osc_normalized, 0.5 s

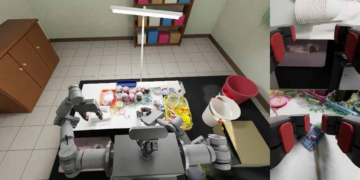R 491 -12 35, 65 46 -60, 58 -82 1, 38. L 390 424 133, 3 -2 -100, -1 -100 2, 106. Camera -127 54 1184, 62 -2 -79, -4 -100 -1

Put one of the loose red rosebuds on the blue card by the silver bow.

[0.002, 0.005, 0.003, 0.006, 0.002, 0.000, 0.32, 0.000, 0.000, 0.000, 0.000, 0.000, 0.000, -1.00]
